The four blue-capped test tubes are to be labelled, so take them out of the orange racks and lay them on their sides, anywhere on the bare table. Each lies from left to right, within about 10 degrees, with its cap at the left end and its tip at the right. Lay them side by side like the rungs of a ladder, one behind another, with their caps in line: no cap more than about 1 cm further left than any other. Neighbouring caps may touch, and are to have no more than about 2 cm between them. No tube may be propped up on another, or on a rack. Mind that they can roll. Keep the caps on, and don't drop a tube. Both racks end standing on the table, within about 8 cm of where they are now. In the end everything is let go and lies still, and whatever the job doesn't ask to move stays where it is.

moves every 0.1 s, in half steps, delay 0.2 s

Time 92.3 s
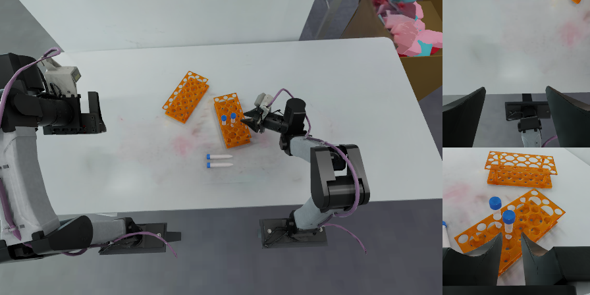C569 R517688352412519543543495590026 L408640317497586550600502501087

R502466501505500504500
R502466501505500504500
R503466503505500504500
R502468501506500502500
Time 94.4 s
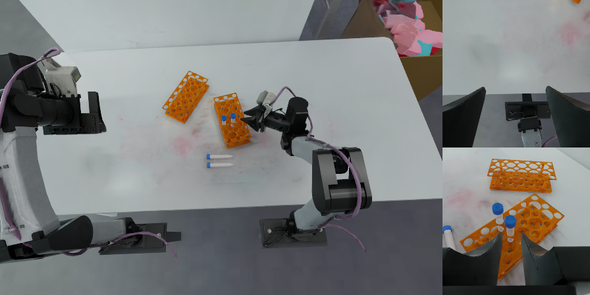C569 R517684352411516543543496590026 L408640317497586550600502501087

hold
R499514502497500500512
R497528503493500499512
R490546505490500499507
R485564508486498498500
R475572510486496498500
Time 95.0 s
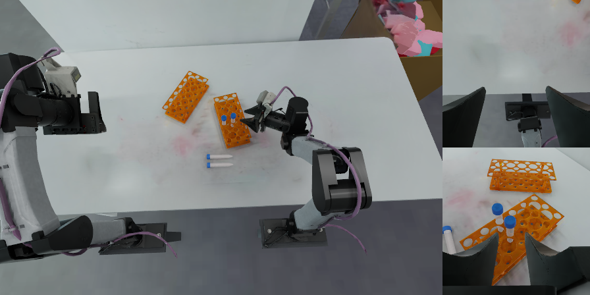C569 R517684352411516543543496590037 L408640317497586550600502501087

R472564510487496499500
R469550508490496499500
R471542506490496499500
R472536505493498499500
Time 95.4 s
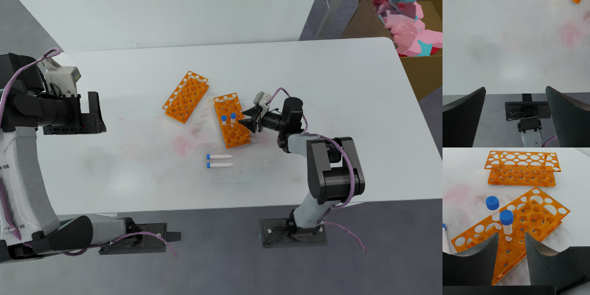C569 R514691354410518540541500591037 L408640317497586550600502501087

R472534505493498499500
R475536502493498499500
R479534503493498499500
R479534503493498499500
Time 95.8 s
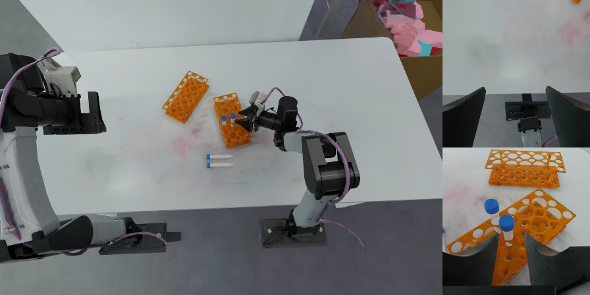C569 R511692355410518539540500592037 L408640317497586550600502501087

R478532504494498500500
R480530501493498499500
R487530497492498501500
R490530496491500498500
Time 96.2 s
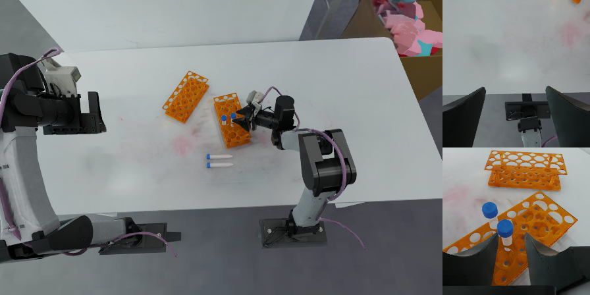C569 R509693357409518538538499592037 L408640317497586550600502501087

R490532494490500499500
R491530495491500498500
R490530494493500499500
R491526495493500499500
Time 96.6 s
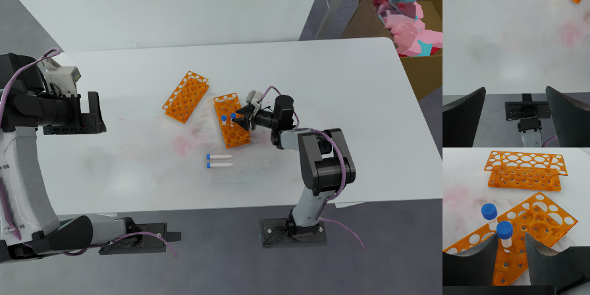C569 R509694357409518538538500592037 L408640317497586550600502501087

R495516496
R500508497
R501504498
R500504497
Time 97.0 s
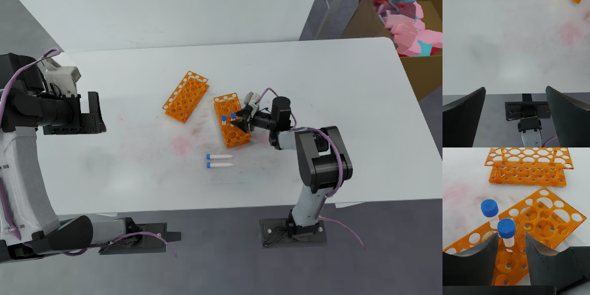C569 R508696356409519537538502592037 L408640317497586550600502501087

R500504497
R500504497
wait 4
R500502494500500500463
R498500493500500500463
R498502493500500500482
R499502492500500500487
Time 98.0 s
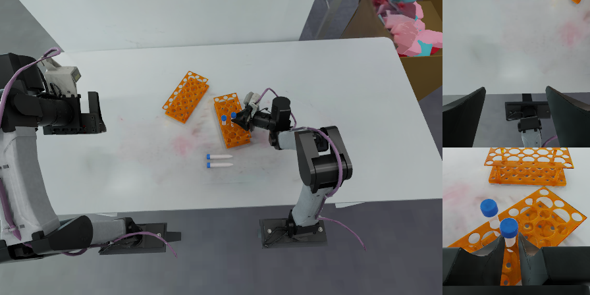C569 R508696356409519537538502592016 L408640317497586550600502501087

R500500494498500499487
R500498497497500500487
R500486500
R497476503
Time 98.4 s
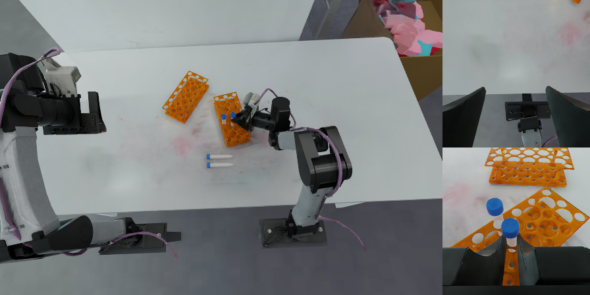C569 R507696356409519537538502592014 L408640317497586550600502501087

R497456503
R497438503
R496412505506500502490
R495386512513500503490
R495364515516500503490
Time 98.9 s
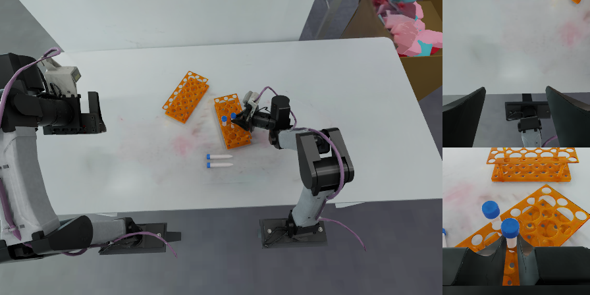C569 R507695355410523536539509592014 L408640317497586550600502501087

R498358514517500502490
R494368498515496492490
R489382482513494482490
R480412465519488469490
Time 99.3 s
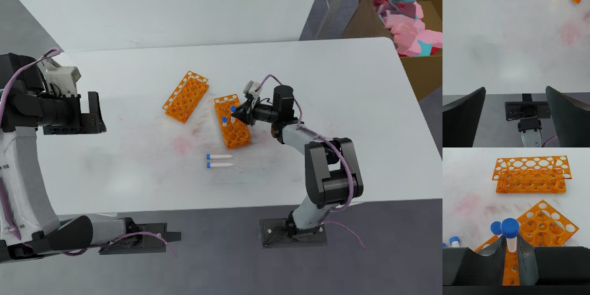C569 R507681354410526535539512591014 L408640317497586550600502501087

R476436458524486460490
R477464453526484454490
R480480456526484451490
R483490462525486453490
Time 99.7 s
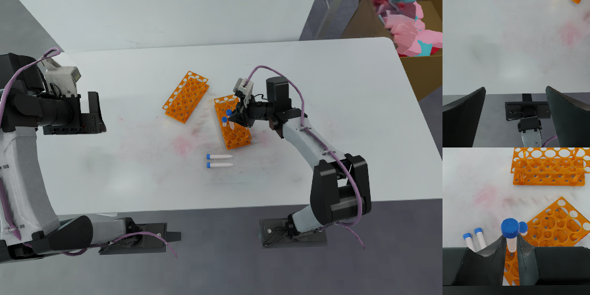C569 R503678343414546524533512594014 L408640317497586550600502501087

R485492466525486453490
R486496467522486453490
R486498467519486453490
R488504468517488453490
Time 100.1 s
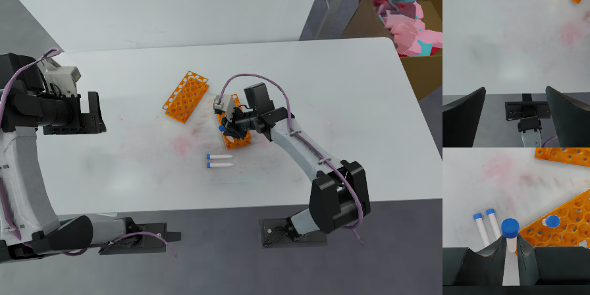C569 R499684331428568515525505597014 L408640317497586550600502501087

R486514470512488452490
R486526470508488451490
R488536471505490451490
R488538471505490451490
